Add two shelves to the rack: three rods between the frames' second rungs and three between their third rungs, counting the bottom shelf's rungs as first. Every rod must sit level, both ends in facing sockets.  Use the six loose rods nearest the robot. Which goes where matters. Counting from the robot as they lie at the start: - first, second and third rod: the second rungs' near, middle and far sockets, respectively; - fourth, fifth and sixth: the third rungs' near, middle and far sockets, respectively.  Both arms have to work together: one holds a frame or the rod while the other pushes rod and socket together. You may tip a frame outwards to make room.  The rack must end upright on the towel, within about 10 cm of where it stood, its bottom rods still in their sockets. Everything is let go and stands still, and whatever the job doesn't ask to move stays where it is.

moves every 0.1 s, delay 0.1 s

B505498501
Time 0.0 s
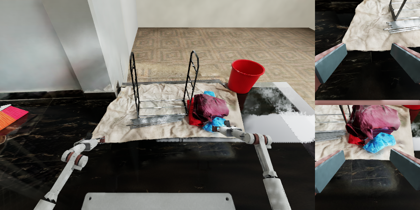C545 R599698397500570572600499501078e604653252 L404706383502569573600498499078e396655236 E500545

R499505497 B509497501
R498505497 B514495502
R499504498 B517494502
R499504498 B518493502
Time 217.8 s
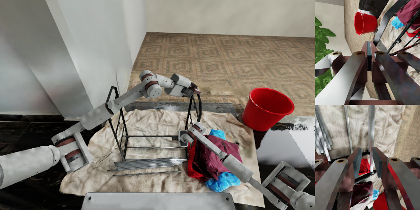C544 R534711385501584554500446584021e601642286 L550618392574555540452584474000e422611319 E500545

R499500489499499501500 L499505500
R499503487 L499505500
R499504486498500501500 L499505499
R498504486498499501500 L498504499
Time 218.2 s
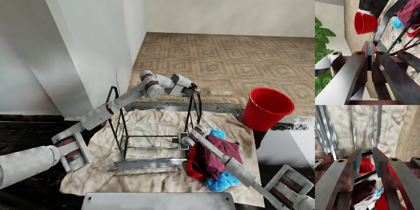C544 R534712380500585552500448585021e603644283 L550618392574555540452584474000e422611319 E500545

R499504486498499501500 L498505499
R499504487 L499505500
R498508491498500501500 L499505500
R498512494 L499505499
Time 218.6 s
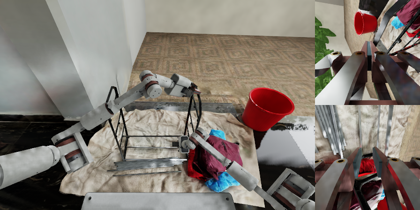C544 R533713375498586550500450586021e604645280 L550618392574555540452584474000e422611319 E500545

R499513496499499501500 L499505499
R498513495498499502500 L498505500
R500508497 L499504499
R500508502 L499505499
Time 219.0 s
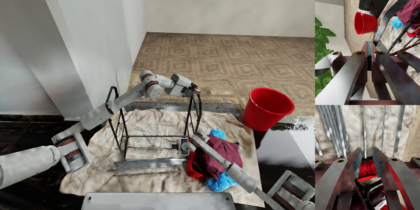C544 R532718374496587548501452587021e603645279 L550618392574555540452584474000e422611319 E500545

R499511505 L499505499
R499512506 L499505500
R499512506 L498505500
R499512506499499500500 L498505499
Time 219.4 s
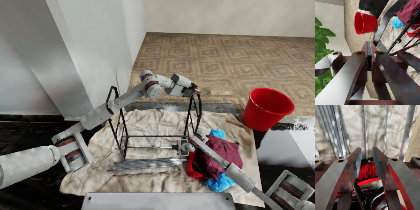C544 R532724376496587548501452588021e602645280 L550618392574555540452584474000e422611319 E500545

R499512506 L499505499
R499510506 L499505499
R499510506 L499505499
R499512506499500501500 L499504499
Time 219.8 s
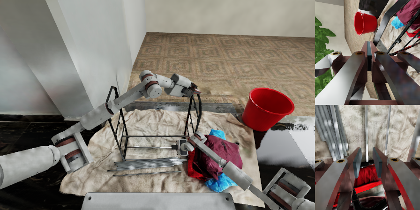C544 R532728379495588547500452588021e600645282 L550618392574555540452584474000e422611319 E500545

R499512506 L499505500
R499512507 L499505500
R498511507 L499505499
R498511506 L498505499
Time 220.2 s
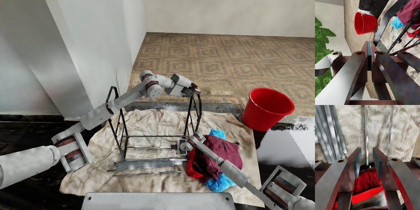C544 R531734381495588547501453588021e597644283 L550618392574555540452584474000e422611319 E500545

R499510506499499501500 L498505499
R500507504 L499505499
R500506504 L499505500
R499507504 L499505500
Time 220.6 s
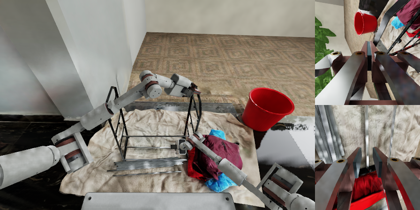C544 R531737383493589546500454589021e595643285 L550618392574555540452584475000e422611319 E500545

R499507504 L499504499
R499506504 L498504499
R499506503 L499505499
R499505503 L499505500
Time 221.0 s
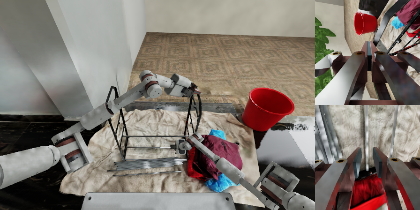C544 R531740385493589546500454589021e593642286 L550618391574555540452584474000e422611319 E500545

R500505503 L499505500
R500504503 L499505499
R500504502 L498505499
R499503502 L498505500
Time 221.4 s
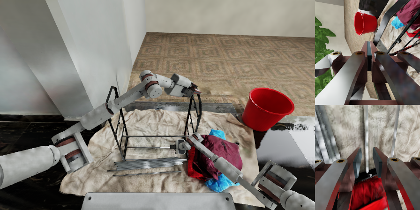C544 R531742386493589546500454589021e591642287 L550618392574555540452584474000e422611319 E500545

R499503502 L499505500
R499503502499500500500 L499505499
R500503501 L498505499
R499503502 L499504499
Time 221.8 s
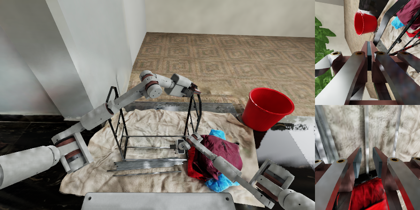C544 R531744387493589545500455589021e590641288 L550618392574555540452584474000e422611319 E500545

R499503502 L499504499
R499503502 L499505500
R500503502 L499505499
R500503502 L499505499
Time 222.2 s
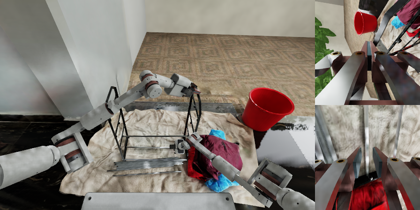C544 R530745388493589545500455589021e588641288 L550618392573555540452584475000e422611319 E500545

R500503502 L499505499
L499505498
L499505499
L499504499
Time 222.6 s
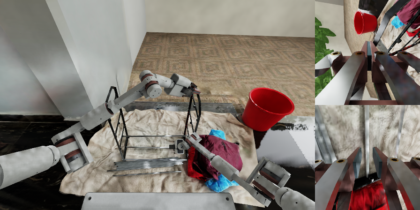C544 R530746388493589545500455589021e588641289 L550618392573555540451584475000e422611319 E500545

L499504498
L499505499
L500505499
L500505499
L499505498
L499505498
L499504499
L499504499
L499505499
L500505499
R500497494498500500500 L499505498
R500494489496500499500 L498504498
R501492489496501499500 L497504499
R500492489497501499500 L497505499
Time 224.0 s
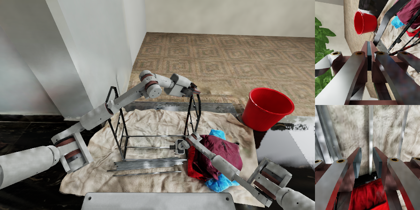C544 R530744384495591541500459591021e589641289 L549618392573555540451584475000e422611319 E500545

R500494488497500499500 L497505499
R500496487496500499500 L497505499
R500497487496501499500 L498505499
R500497489496500499500 L498505499
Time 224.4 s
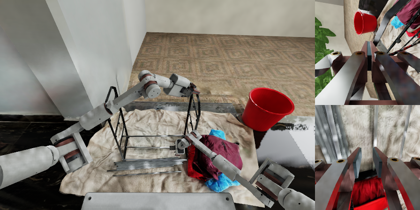C544 R531742380497593536500464593021e590641288 L549618392573555540452584475000e421611319 E500545

R500499489497500499500 L497505499
R500501490497501500500 L497505499
R499501490497500500500 L498505500
R500501492498500499500 L498505500
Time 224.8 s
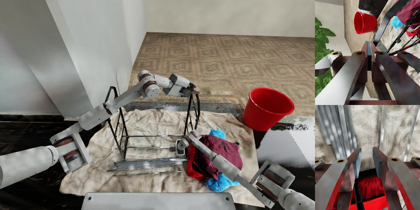C544 R531742376498595532500468595021e590641288 L548618392573555540452584474000e420611319 E500545

R500501493498500499500 L498505499
R499501493 L498504499
R499501495498500500500 L498504499
R500501495 L498505499e503503497
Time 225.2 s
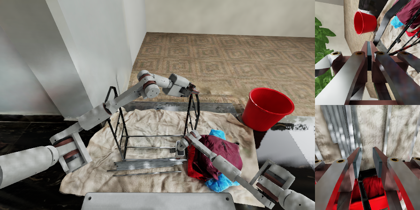C544 R531742373498596529500471596021e590642287 L548618392573555540452584474000e421611318 E500545

R500501495499500500500 L499505499e504503497
R500501495498500499500 L500505499
R500501495 L499505499
R498500496 L499505499
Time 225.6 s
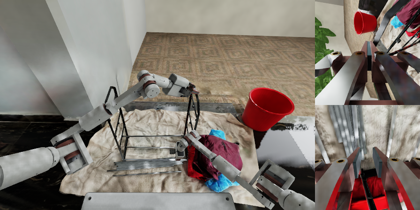C544 R531742371499596527500473596021e590642287 L548618392573555540451584475000e421612318 E500545

R499501496499501500500 L499504499
R500501496 L499504499
R500500496499500500500 L499505499
R500501495 L499505499
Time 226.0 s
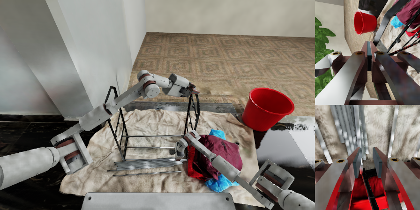C544 R531742370500597526501474597021e590642287 L548618392573555540452584475000e421612318 E500545

R499501496498500500500 L499505500
R500501496 L499505500
R500501496 L498505499
R499501495499500499500 L499504499
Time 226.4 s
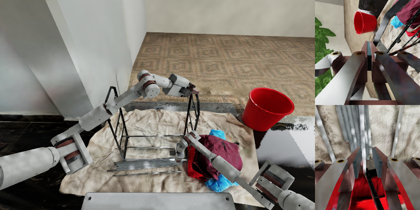C544 R531743368499597524500476597021e590642287 L548618392573555540452584474000e421612318 E500545

R500501497 L499504499
L499505499
L499505499
L499505499
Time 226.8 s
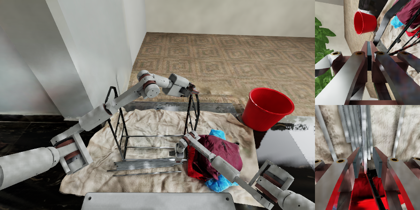C544 R531743367500597523500477597021e588641287 L548618392573555540451584475000e421612318 E500545

L499504499
L499504499
L499505499
L499505499
L499505499
L499504499
L499504499
L499505499
L499505499
R497503500498500500496 L499505499
R496506500496500500500 L499505499
R495505500495500500500 L499505499
R495505501496500500500 L499504499
R495504501496500501500 L499504499
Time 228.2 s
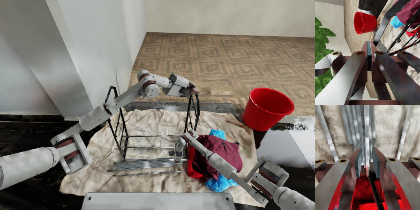C544 R530746367501599517500483599018e584640290 L548618392573555540451584475000e421612318 E500545

R496504500496500500500 L499505499
R498503501 L499505499
R497502501 L499504499
R499504500499500500500 L499504500
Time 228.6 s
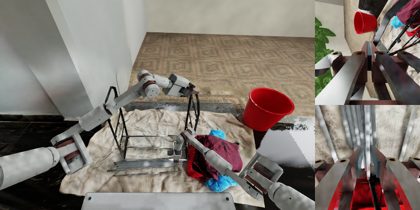C544 R528747367500599513500487599018e581637292 L548618392573555540452584475000e421612318 E500545

R499504500 L499505500
R499503500499500500500 L499505499
R498503500 L499504499
R498504501499500500500 L499505499
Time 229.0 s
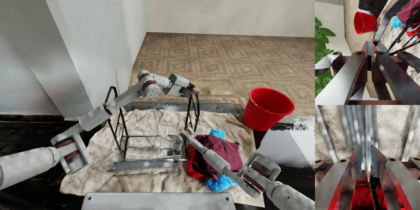C544 R528749367500599512500488599018e579637293 L548618392573555540452584474000e421612318 E500545

R499503501 L499505499
R500502501 L499505499
R500503500 L499504499
R500503500 L499504499
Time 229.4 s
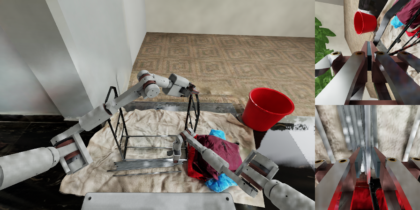C544 R528750367500599511500489599018e577636294 L548618392573555540452584474000e421612318 E500545

R500504500 L499505499
R500504500 L499505499
R499502500 L499505499
R499501501 L499505499
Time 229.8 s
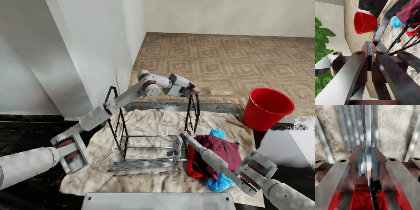C544 R528752367500599511500489599018e576635294 L548618392573555540452584474000e421612318 E500545

L499504499
L499504499
L499505499
L499505500
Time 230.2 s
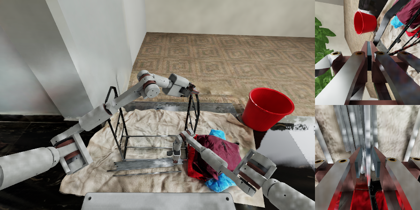C544 R528752368500599511500489599018e575635295 L548618392573555540452584474000e421612318 E500545

L499505499
L499504499
L499504499
L499505499
L499505499
L499505499
L499505499
L499504499
R500499501 L499505499
R500499502 L499505499
R500500501500500500495 L499504499
R500500500500500500495 L499505499
R500500500500500500495 L499505499
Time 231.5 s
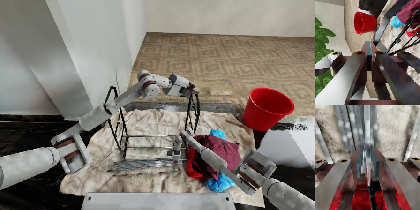C544 R528752368500599511500489599014e575635295 L548618392573555540452584475000e421612318 E500545

R500500500500500500495 L499505499
R500500500500500500495 L499504499
R500500500500500500495 L499504499
R500500500500500500495 L499505499
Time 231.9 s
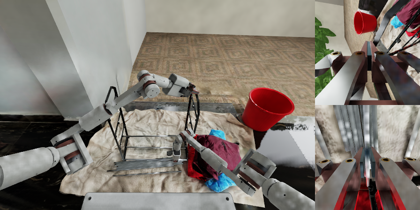C544 R528752368500599511500489599008e575635295 L548618392573555540452584475000e421612318 E500545

R500500500500500500495 L499505499
R500500500500500500495 L499505499
R500500500500500501509 L499504499
L499504499
L499505500
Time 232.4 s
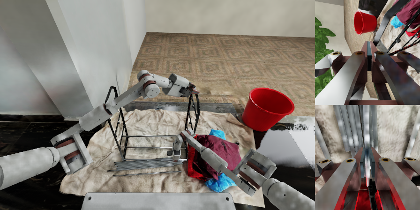C544 R528752368500599511500489599008e575635295 L548618392573555540451584474000e421612318 E500545

L499505499
L499505499
L499505499
L498505499
L499504499
L499505499
L499505499
L499504499
L499504499
L499505499
R499499500 L499505499
R498499500 L499505499
R497500501 L499505499
R497500500 L499505499
R498499500 L499505500
L499504500
